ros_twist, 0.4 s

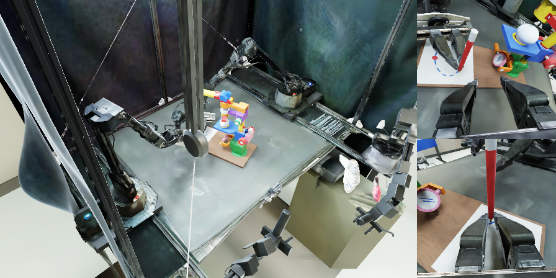R 107 36 37, -72 64 -26, 67 74 -1, 7. L 44 88 102, 2 -88 -47, -87 -25 42, 38. Camera -682 661 1017, 54 -46 -71, -66 -75 0

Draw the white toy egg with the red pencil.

right_twist: {linear: {x: -0.005, y: -0.023, z: 0.000}, angular: {x: 0.00, y: 0.00, z: 0.00}}
right_gripper: {position: 0.000}
left_twist: {linear: {x: 0.000, y: 0.000, z: 0.000}, angular: {x: 0.00, y: 0.00, z: 0.00}}
left_gripper: {position: 0.038}
